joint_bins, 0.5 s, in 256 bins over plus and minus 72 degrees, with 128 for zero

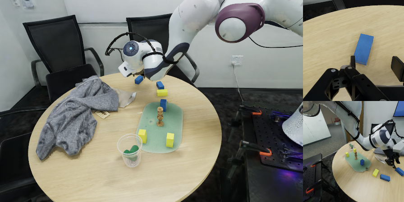R joints -6 65 -15 -71 -42 147 -71, 748 -303 74, 16 -62 -77, -99 -9 -13, 60. Camera 405 574 651, 23 -73 -64, -96 -27 -3

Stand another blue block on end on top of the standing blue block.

130 133 125 134 127 126 131 173
